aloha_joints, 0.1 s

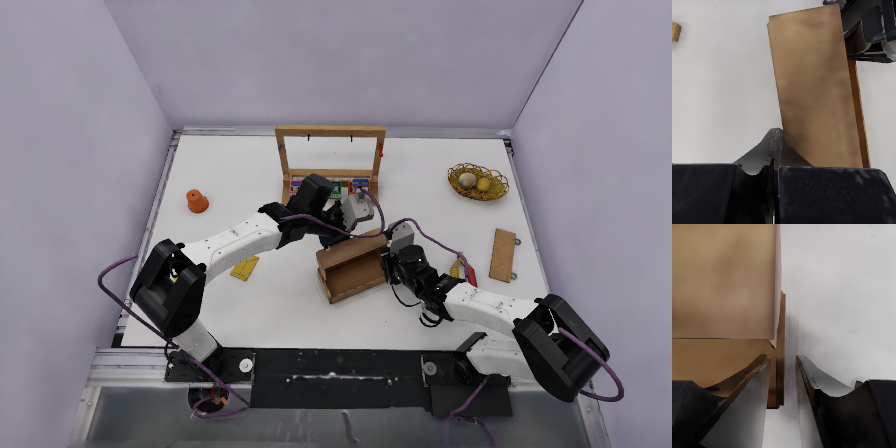R joints 39 72 21 15 12 8, 261 -130 59, 75 33 -58, 40 -92 -1, 20. L joints -42 95 67 -17 24 24, 289 -20 142, 21 -73 -65, -97 -26 -2, 0. Camera -149 10 974, 50 0 -87, 1 -100 1
[-0.734, 1.662, 1.173, -0.293, 0.427, 0.422, 0.00, 0.673, 1.262, 0.366, 0.267, 0.216, 0.137, 0.22]

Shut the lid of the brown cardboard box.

[-0.746, 1.644, 1.155, -0.303, 0.390, 0.460, 0.00, 0.686, 1.149, 0.350, 0.164, 0.224, 0.140, 0.25]
